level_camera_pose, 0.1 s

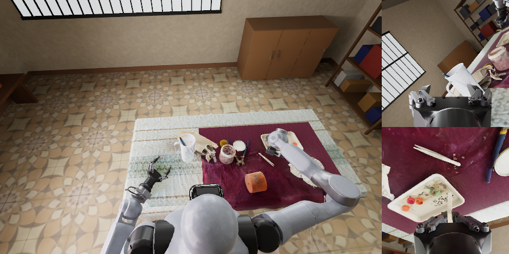R 539 1042 742, 27 78 56, -89 -2 46, 11. L -149 936 521, 48 5 87, 66 63 -40, 86. Camera 1173, -1 77 64, 100 1 0
R635760435527578556411498546011 L463734380548505587566563460086

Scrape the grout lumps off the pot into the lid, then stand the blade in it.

R624756430513573567402500519007 L476734382559499581549580465060
